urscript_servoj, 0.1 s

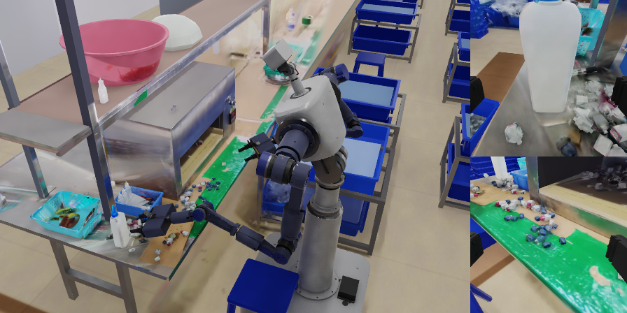R joints -94 63 76 -135 42 27 -30, 416 -144 144, 71 63 -31, 67 -75 0, 82. L joints 56 97 -85 -99 28 38 -23, 640 470 133, 92 16 -35, 18 -98 1, 82. Base. Camera -220 1523 1354, 31 -76 -56, -93 -38 0
servoj([-1.6405, 1.1021, 1.3226, -2.3588, 0.7415, 0.4720, -0.5225]) # right
rq_move(0) # right
servoj([0.9839, 1.6926, -1.4850, -1.7315, 0.4892, 0.6587, -0.3945]) # left
rq_move(1) # left
set_base([0.000, 0.000, 0.0000])

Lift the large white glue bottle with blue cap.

servoj([0.9428, 1.6862, -1.4898, -1.6794, 0.4879, 0.6549, -0.3955]) # left
